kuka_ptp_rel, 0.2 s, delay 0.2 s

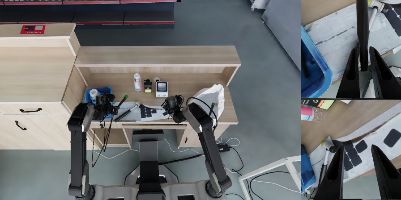R joints 25 135 -71 -30 -10 60, 505 -121 137, 72 21 -66, -38 -68 -63, 34. L joints -7 132 -69 -24 -22 10, 503 211 138, 57 -46 -68, -49 -86 16, 14. Camera -114 -12 1153, 55 0 -83, -3 -100 -2

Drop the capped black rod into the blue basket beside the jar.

R: PTP_REL {A1 -4.52, A2 -0.25, A3 -5.95, A4 12.01, A5 -3.04, A6 -7.81}
R: GRIP(33.8)
L: PTP_REL {A1 4.26, A2 2.91, A3 -6.89, A4 5.70, A5 -0.46, A6 4.66}
L: GRIP(0.0)
